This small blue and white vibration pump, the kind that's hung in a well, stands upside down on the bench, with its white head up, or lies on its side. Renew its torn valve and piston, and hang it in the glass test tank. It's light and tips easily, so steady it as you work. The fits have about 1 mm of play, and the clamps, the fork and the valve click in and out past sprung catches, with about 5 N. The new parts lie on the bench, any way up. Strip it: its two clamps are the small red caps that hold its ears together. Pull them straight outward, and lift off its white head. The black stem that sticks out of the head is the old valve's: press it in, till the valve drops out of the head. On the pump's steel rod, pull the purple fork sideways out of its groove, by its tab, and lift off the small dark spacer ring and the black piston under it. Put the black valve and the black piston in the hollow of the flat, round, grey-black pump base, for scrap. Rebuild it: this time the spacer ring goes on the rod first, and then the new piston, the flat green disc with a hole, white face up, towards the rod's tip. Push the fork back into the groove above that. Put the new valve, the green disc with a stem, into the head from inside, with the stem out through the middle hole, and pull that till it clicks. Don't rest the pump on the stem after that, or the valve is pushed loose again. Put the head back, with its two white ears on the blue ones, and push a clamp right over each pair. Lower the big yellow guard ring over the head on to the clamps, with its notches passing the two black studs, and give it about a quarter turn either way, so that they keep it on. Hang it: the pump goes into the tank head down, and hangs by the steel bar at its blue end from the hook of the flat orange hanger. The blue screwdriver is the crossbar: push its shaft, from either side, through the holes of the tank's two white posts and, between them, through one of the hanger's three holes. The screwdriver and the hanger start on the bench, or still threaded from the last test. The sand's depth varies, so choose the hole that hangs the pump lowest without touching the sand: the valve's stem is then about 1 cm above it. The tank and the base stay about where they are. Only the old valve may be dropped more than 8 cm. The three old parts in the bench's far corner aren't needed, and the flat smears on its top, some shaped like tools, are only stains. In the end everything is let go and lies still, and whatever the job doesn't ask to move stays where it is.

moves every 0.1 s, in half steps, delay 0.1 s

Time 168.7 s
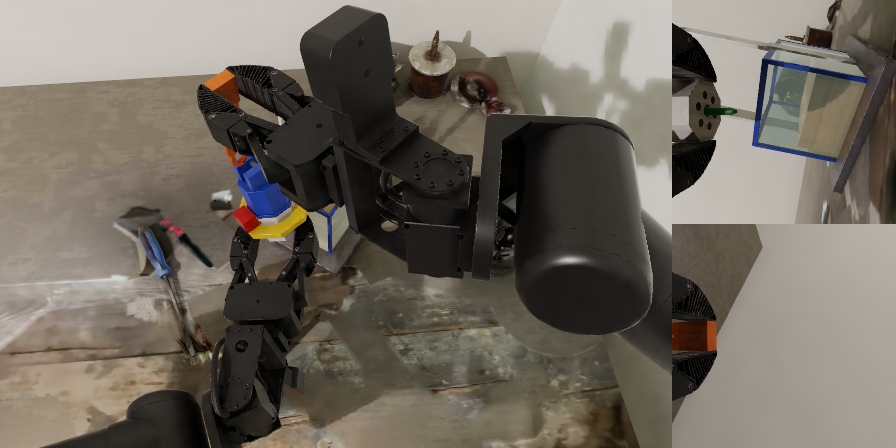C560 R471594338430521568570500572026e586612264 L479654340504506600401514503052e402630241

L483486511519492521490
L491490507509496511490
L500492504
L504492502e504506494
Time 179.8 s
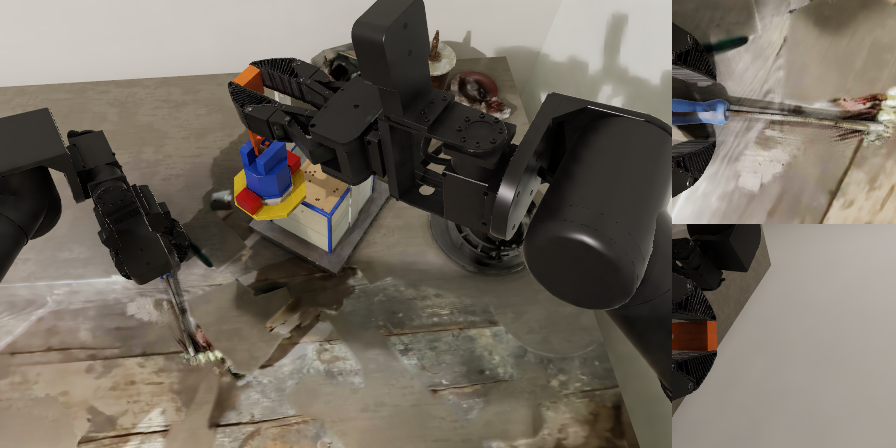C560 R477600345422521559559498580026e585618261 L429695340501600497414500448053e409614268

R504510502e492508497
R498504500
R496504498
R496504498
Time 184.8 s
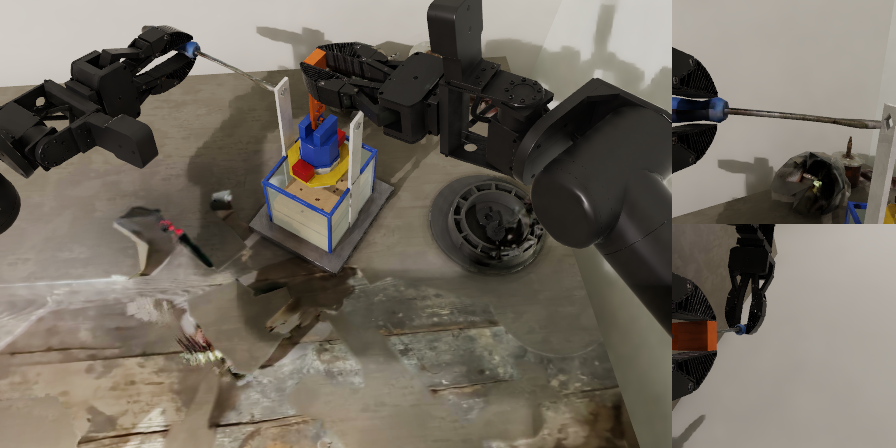C560 R491616369420521557558500581026e590613262 L446635398557518580497598480023e410617267

L502496496
L504496494
L500496496
L502496496
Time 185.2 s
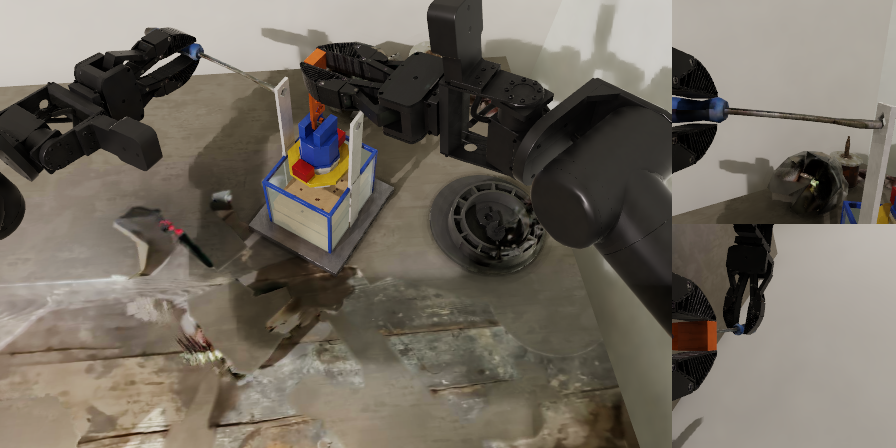C560 R491616369420521557558500581026e590613262 L447635397557518580497598480023e409618265

L506496496
L510496495
L500500500
L500500500500500500490
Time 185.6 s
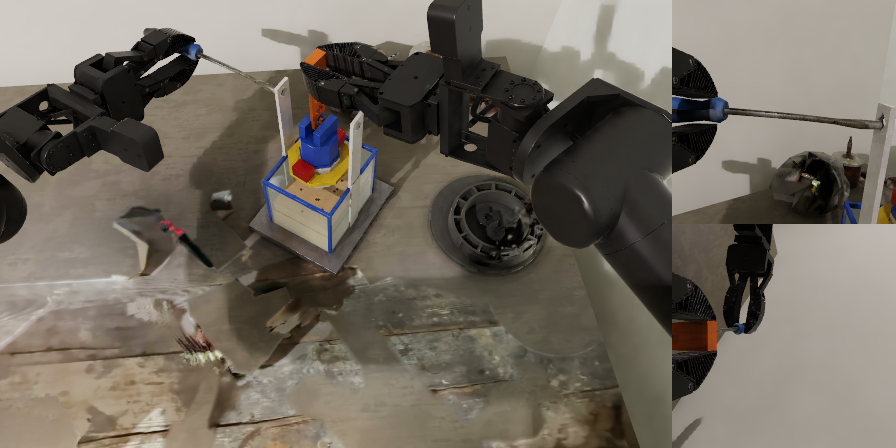C560 R491616369420521557558500581026e590613262 L447635397556518581497598480023e409619264

hold
hold
hold
hold
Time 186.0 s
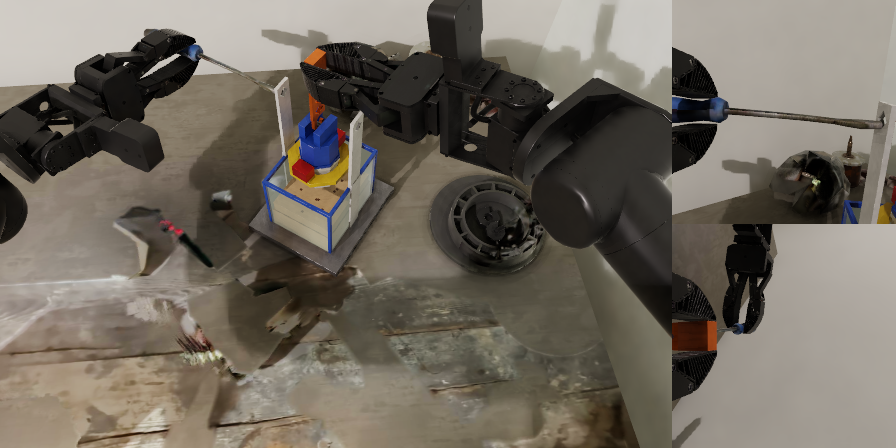C560 R491616369420521557558500581026e590613262 L447636397556519581497598480023e409619264

L498496502
R500498500 L496494504
R500496500 L492492505
L492496503
L494498504
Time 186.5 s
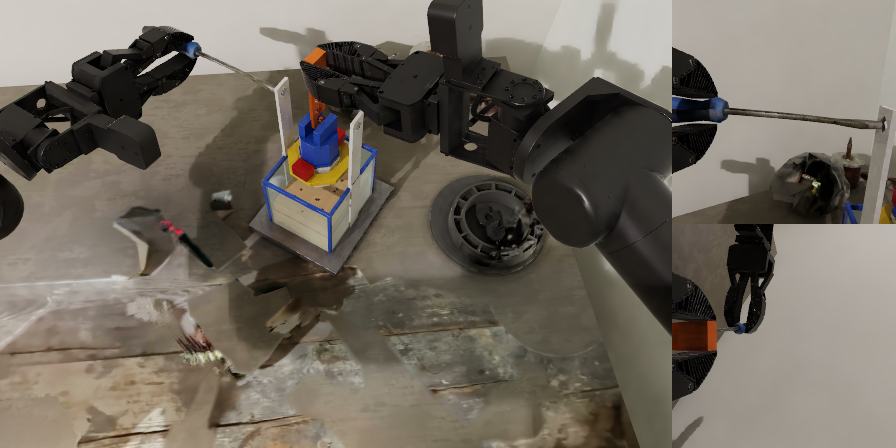C560 R491615369420520557558500581026e590613262 L446635397556518581497598480023e409618265

L496498504
L500498500
L504498496
Re508490503 L502500498
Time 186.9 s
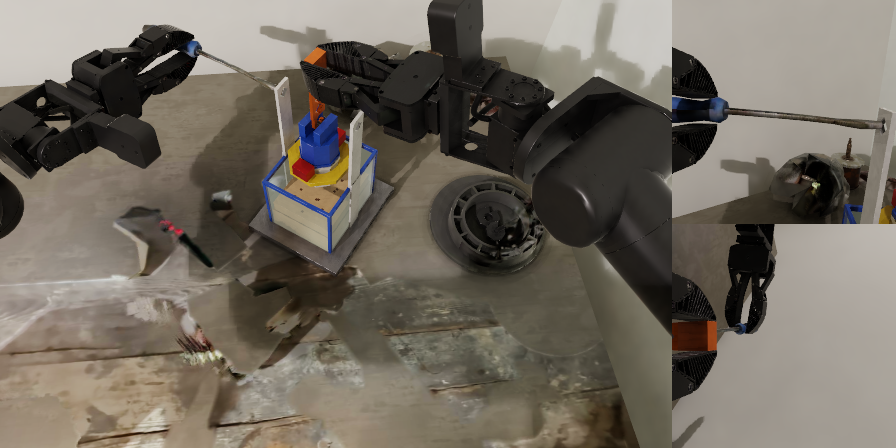C560 R491616369420521557558500581026e590613262 L447634397556518580497598480023e409618265

Re508488503 L498498498
L500498498
R500504500 L502498496
L502500496
